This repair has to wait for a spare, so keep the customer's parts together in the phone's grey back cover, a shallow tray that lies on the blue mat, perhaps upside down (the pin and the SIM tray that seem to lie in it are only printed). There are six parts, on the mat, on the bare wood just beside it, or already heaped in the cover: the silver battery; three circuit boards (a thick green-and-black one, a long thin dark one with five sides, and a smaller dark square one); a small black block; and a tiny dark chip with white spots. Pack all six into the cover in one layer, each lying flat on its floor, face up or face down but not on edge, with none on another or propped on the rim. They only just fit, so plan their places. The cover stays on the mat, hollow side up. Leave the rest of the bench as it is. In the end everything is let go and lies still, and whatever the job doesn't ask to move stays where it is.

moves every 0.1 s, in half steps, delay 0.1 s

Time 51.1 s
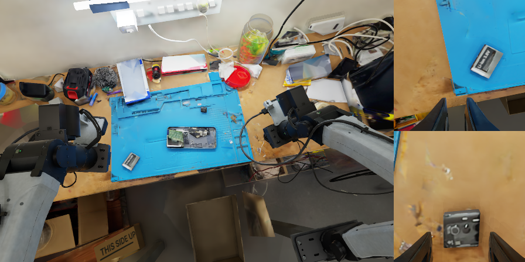C571 R561673306491598520590500544050 L433647280495597523600505499017

L488508466502470490500
L497510481500484492500
L501506486501490494500
L502500490503494495500
L503500488
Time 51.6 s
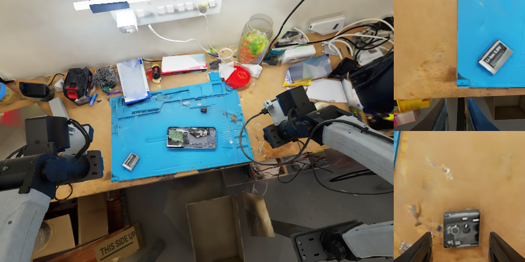C571 R561673306491598520590500544050 L430647276494597523599502516017

L502500490
L502498490
L502494492
L501494496
L500496498
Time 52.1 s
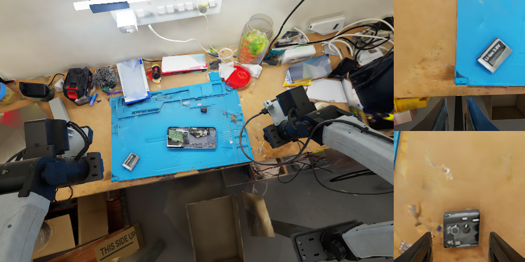C571 R561673306491598520590500544050 L430647275496597524599500517017

hold
hold
hold
R500506500
R500512500499502498500
R500516500
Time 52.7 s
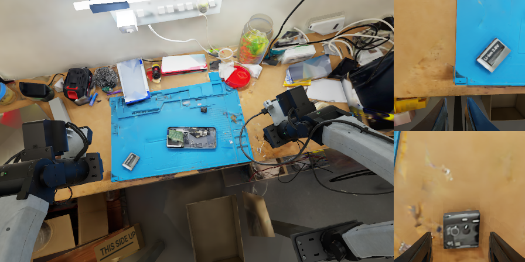C571 R561674306491598520590500544050 L430647275496597524599500517017

R500516500497500497500
R500512500
R500510500
R500504502
hold
